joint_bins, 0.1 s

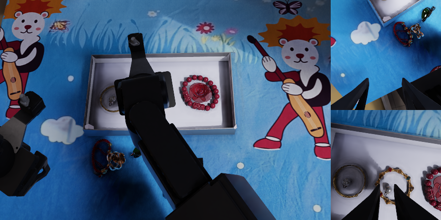R joints -50 -9 45 -39 -30 -22 53, 631 32 41, 50 10 -86, 21 -98 1, 22. L joints 67 -47 -90 103 78 28 -61, 450 201 119, 22 -12 -97, -49 -87 0, 52. Camera 292 -60 681, 42 7 -90, 6 -100 -5

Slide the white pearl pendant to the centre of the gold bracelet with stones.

128 128 128 128 128 128 128 59 128 128 128 128 128 128 128 133
